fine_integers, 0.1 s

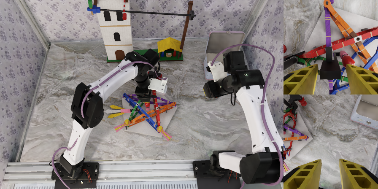R 275 -278 216, 40 12 -91, 29 -96 0, 30. L 319 -21 108, -7 -25 -97, -97 24 1, 48. Camera -152 2 953, 49 1 -87, -1 -100 -2
27497,-27765,21641,-29801,-4470,-6442,2969,31874,-2135,10797,18003,-23043,2228,4765

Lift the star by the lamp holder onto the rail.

27478,-27766,21633,-29805,-4469,-6417,2996,32056,-2202,10809,18213,-23019,2428,4860
